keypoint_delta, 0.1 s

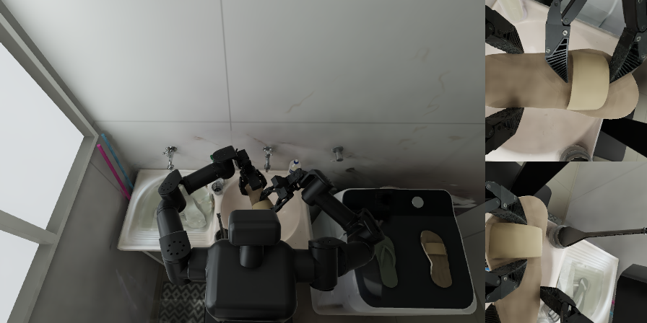R 84 1179 459, -65 71 -27, -33 5 94, 59. L 53 1220 554, 23 95 -21, -92 15 -36, 76. Camera 1398, -1 86 52, 100 1 0

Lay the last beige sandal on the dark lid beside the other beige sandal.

R499500499486502539514498461 L500500500536494515462506486
